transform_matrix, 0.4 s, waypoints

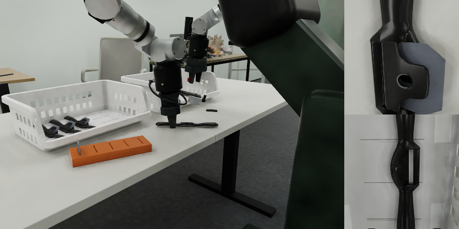R 387 -330 88, 10 0 -99, 1 -100 0, 37. L 198 23 14, -8 -7 -99, -66 75 0, 21. Camera -387 640 307, 66 -69 -30, -73 -69 0
right matrix: 0.995 0.005 0.104 0.387 0.005 -1.000 0.001 -0.330 0.104 0.000 -0.995 0.088; gripper: 0.037
left matrix: -0.751 -0.656 -0.080 0.198 -0.652 0.755 -0.070 0.023 0.106 0.000 -0.994 0.014; gripper: 0.021

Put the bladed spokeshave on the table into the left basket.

right matrix: 0.994 0.005 0.105 0.387 0.005 -1.000 -0.001 -0.330 0.105 0.001 -0.994 0.088; gripper: 0.038
left matrix: -0.750 -0.656 -0.080 0.198 -0.653 0.754 -0.071 0.023 0.106 -0.001 -0.994 0.018; gripper: 0.000
